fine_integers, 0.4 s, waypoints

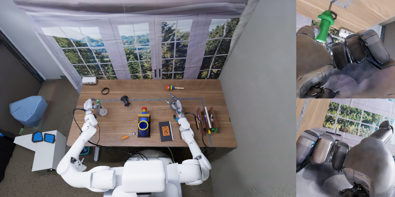R 642 -211 191, 47 87 15, -83 37 43, 95, tips -59 -116 225, -58 -230 224, -17 -149 123, 4 -150 118, 19 -160 112. L 660 386 198, 51 -35 -79, 57 82 1, 15, tips -64 148 221, -66 174 223, -35 144 125, -13 145 122, 3 153 113. Camera -113 -18 1442, 53 -2 -85, -7 -100 -2
64179,-21106,19081,-4770,14647,12434,9500,-5940,-11550,22467,-5803,-23020,22390,-1680,-14886,12306,377,-14984,11776,1884,-16013,11173,65995,38648,19790,7514,23798,-2512,1482,-6364,14845,22051,-6616,17415,22266,-3456,14441,12461,-1268,14498,12197,328,15266,11340

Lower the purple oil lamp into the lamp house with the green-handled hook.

64179,-21106,19081,-4770,14647,12434,9500,-5941,-11550,22467,-5803,-23020,22390,-1680,-14886,12306,377,-14984,11776,1884,-16013,11173,61838,45192,24258,7442,23803,-2671,0,-6363,14845,22051,-6615,17412,22265,-3456,14441,12462,-1268,14499,12197,328,15266,11340
